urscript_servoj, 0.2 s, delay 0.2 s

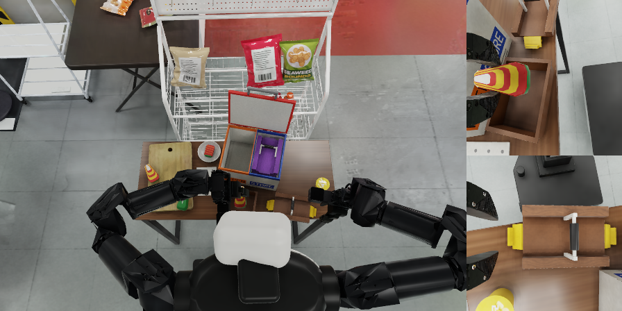R joints -94 -83 122 -136 -29 53 33, 280 -301 65, 4 17 -99, 98 -19 0, 47. L joints -58 44 -76 -119 -40 -19 -71, 342 17 130, 13 -29 -95, 10 95 -28, 36. Camera 9 43 1347, 38 0 -93, -3 -100 -1
servoj([-1.6361, -1.4536, 2.1265, -2.3677, -0.5052, 0.9248, 0.5731]) # right
rq_move(128) # right
servoj([-1.0121, 0.7761, -1.3263, -2.0825, -0.6901, -0.3397, -1.2368]) # left
rq_move(158) # left

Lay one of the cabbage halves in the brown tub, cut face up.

rq_move(126) # right
servoj([-1.0056, 0.7338, -1.3542, -2.0348, -0.7297, -0.3797, -1.1952]) # left
rq_move(169) # left
